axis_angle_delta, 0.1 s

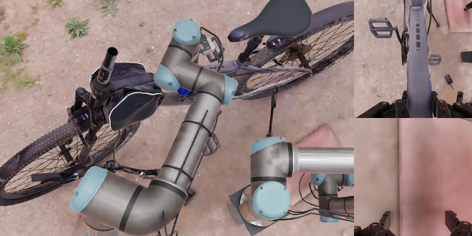R -40 -637 22, 18 2 -98, 98 12 18, 88. L 497 -198 669, -3 1 -100, -99 9 3, 39. Camera 50 76 2066, 23 -12 -97, -48 -88 0

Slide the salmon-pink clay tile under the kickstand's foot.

right position: 1.5 0.2 -0.9
left gripper: 0.0
